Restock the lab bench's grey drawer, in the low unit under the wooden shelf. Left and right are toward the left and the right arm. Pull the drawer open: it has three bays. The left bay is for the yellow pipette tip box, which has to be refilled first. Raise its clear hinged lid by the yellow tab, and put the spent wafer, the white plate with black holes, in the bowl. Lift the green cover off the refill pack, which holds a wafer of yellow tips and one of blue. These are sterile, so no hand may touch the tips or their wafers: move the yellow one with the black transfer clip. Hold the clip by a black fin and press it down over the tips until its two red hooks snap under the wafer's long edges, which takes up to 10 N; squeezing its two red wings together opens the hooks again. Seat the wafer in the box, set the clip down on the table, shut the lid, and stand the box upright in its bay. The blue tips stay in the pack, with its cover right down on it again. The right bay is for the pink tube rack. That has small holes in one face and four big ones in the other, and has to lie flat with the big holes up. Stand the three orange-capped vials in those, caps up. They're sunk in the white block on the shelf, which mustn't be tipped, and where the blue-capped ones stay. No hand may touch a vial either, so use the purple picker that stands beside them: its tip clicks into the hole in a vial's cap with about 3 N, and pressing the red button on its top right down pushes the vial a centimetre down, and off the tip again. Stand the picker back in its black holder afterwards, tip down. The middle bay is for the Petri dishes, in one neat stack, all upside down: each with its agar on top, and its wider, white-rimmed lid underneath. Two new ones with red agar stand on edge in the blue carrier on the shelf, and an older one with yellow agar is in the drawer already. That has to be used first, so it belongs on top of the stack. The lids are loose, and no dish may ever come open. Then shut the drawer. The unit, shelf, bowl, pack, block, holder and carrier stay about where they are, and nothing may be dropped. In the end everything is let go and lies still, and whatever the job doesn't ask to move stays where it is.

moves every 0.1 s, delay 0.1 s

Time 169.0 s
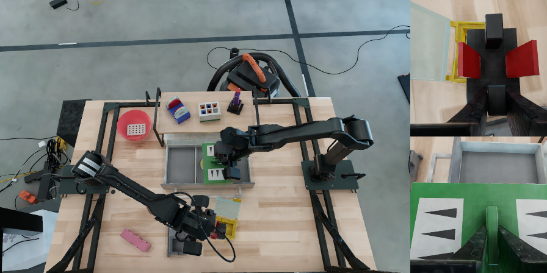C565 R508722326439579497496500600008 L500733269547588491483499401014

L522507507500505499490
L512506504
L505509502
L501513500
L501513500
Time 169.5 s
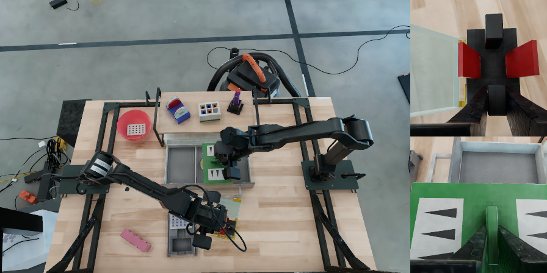C565 R508722326439579497496500600008 L507737272546588488477498403014

L501510500
L501508499
L501508500
L500506500
L500503499
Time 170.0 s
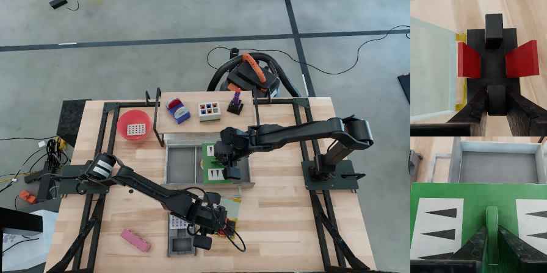C565 R508722326439579497496500600008 L507742272546588488477498403014

L500503500
L501504500
L501505500
L500505499
L500504499
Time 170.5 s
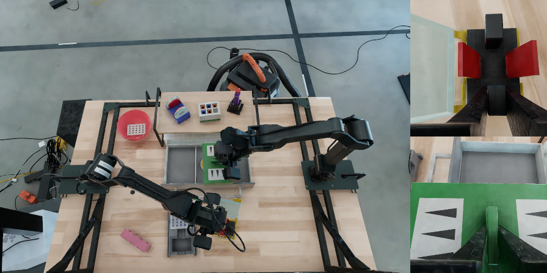C565 R508722326439579497496500600008 L507744272546588488477498403014

hold
hold
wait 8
L500500501500500501540
L500500501500500501540
L500500500500500500540
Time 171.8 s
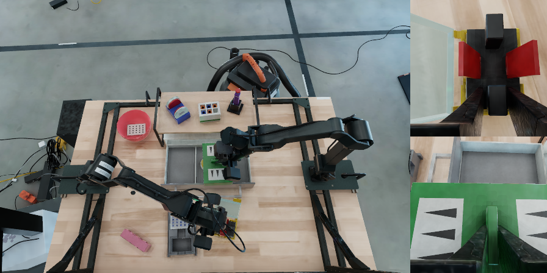C565 R508722326439579497496500600008 L507745272546588488477499403030

L500498500500500499524
L500499501500499500510
hold
hold
hold
